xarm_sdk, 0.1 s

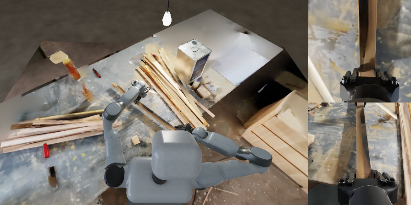R 411 -138 55, 42 50 -76, 77 -64 0, 43. L 679 186 58, 11 13 -98, -77 64 0, 43. Camera -86 39 1273, 53 -1 -85, 1 -100 2
right.set_servo_cartesian([411.0, -137.5, 55.3, 180.0, -40.9, 50.3])
right.set_gripper_position(408)
left.set_servo_cartesian([678.9, 186.1, 58.2, -179.8, 10.0, -129.4])
left.set_gripper_position(408)

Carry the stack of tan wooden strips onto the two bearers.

right.set_servo_cartesian([411.2, -137.5, 70.4, 179.9, -40.9, 51.2])
right.set_gripper_position(0)
left.set_servo_cartesian([674.4, 189.5, 71.6, -179.8, 10.0, -128.6])
left.set_gripper_position(0)
